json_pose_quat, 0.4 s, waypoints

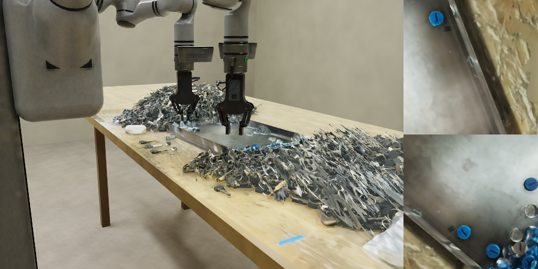R 366 -170 77, 0 -1 -100, 69 -72 1, 26. L 348 77 65, 1 0 -100, -95 30 -1, 11. Camera -143 -946 298, 46 85 -25, 88 -47 0
{"right": {"position": [0.366, -0.170, 0.077], "rotation": [0.005, 0.927, 0.375, -0.001], "gripper": 0.026}, "left": {"position": [0.348, 0.077, 0.065], "rotation": [0.002, -0.591, 0.807, -0.002], "gripper": 0.011}}

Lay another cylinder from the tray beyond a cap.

{"left": {"position": [0.314, 0.048, 0.061], "rotation": [0.002, -0.293, 0.956, -0.002], "gripper": 0.000}}
